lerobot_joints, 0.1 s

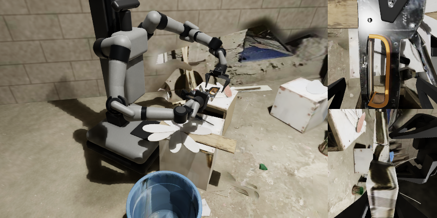R joints -13 31 -26 -101 -51 -52 -14, 487 49 528, 18 97 -15, 12 13 98, 22. L joints -46 57 -42 -112 13 36 -74, 496 139 536, -8 -45 -89, -99 -4 10, 89. Torso joints 200. Base. Camera 722 -851 1064, -40 72 -56, 88 48 0
{"right_j1.pos": -13.2, "right_j2.pos": 30.6, "right_j3.pos": -25.8, "right_j4.pos": -100.9, "right_j5.pos": -51.1, "right_j6.pos": -51.8, "right_j7.pos": -14.2, "right_grip.pos": 24, "left_j1.pos": -46.1, "left_j2.pos": 57.3, "left_j3.pos": -42.1, "left_j4.pos": -111.7, "left_j5.pos": 12.6, "left_j6.pos": 35.9, "left_j7.pos": -73.6, "left_grip.pos": 99, "t1.pos": 200.0, "forward.pos": 0.0, "left.pos": 0.0, "turn_left.pos": 0.0}

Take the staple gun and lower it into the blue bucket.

{"right_j1.pos": -13.2, "right_j2.pos": 30.6, "right_j3.pos": -25.8, "right_j4.pos": -100.9, "right_j5.pos": -50.9, "right_j6.pos": -51.8, "right_j7.pos": -14.2, "right_grip.pos": 0, "left_j1.pos": -46.1, "left_j2.pos": 57.6, "left_j3.pos": -42.0, "left_j4.pos": -111.7, "left_j5.pos": 12.9, "left_j6.pos": 35.9, "left_j7.pos": -74.0, "left_grip.pos": 100, "t1.pos": 200.0, "forward.pos": 0.0, "left.pos": 0.0, "turn_left.pos": 0.0}
